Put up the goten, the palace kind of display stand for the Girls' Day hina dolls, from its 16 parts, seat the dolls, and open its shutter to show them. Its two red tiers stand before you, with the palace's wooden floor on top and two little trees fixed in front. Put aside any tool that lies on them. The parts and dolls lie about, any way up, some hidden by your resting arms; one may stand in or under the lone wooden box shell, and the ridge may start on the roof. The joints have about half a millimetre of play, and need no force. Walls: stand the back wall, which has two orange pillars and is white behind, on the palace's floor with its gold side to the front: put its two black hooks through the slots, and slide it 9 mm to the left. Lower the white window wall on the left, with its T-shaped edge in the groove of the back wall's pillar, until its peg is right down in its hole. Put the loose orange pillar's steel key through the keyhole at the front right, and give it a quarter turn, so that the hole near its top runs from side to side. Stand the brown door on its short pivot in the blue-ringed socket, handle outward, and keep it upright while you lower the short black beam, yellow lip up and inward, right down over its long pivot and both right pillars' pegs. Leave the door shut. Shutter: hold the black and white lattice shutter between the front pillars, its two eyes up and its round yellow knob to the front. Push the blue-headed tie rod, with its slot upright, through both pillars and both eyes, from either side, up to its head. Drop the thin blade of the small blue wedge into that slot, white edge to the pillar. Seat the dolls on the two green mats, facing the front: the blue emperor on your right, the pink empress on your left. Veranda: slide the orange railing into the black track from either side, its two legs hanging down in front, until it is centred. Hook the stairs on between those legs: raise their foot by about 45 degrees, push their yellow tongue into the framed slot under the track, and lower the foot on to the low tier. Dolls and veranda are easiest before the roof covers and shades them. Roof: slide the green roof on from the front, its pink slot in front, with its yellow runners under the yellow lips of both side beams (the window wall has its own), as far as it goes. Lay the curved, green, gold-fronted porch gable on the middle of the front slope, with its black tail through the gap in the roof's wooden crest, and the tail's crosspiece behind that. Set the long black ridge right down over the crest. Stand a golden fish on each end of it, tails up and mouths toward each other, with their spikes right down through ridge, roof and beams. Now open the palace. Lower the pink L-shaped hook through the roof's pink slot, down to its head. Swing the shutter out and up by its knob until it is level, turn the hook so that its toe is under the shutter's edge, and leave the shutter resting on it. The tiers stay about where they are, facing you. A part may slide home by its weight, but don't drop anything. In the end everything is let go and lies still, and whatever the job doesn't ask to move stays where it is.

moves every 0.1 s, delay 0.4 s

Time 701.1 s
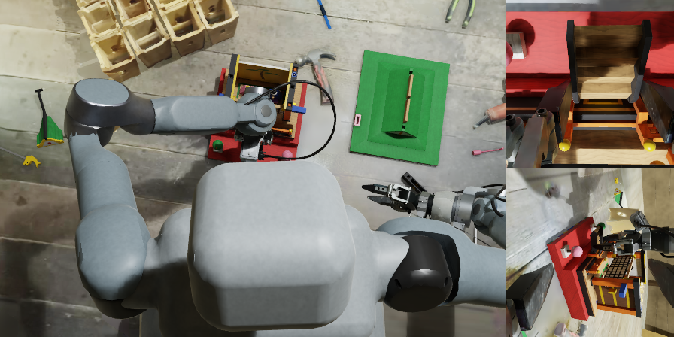C580 R566828297411538524466408520081e638716241 L498862335501600502401501514055e422739320

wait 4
L500501502
L500501503
L500502502504500499490
L500502501508500499490
L500503498509500499490
L500503498508500498490
